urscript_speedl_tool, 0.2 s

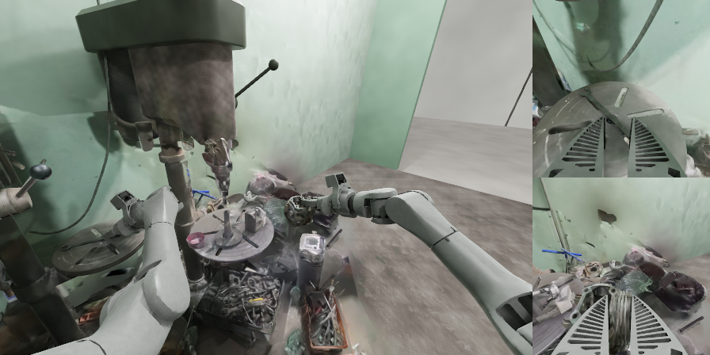R 173 439 738, -39 45 80, 91 2 42, 35. L -554 515 625, -79 56 26, 32 0 95, 43. Base. Camera 546, 1 42 91, 100 -1 0

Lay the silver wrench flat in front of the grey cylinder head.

speedl(in_tool([0.000, 0.000, 0.000, 0.00, 0.00, 0.00]), a=5) # right
rq_move(255) # right
speedl(in_tool([0.007, -0.016, 0.030, 0.06, 0.01, 0.00]), a=5) # left
rq_move(161) # left
set_base([0.000, 0.000, 0.00])
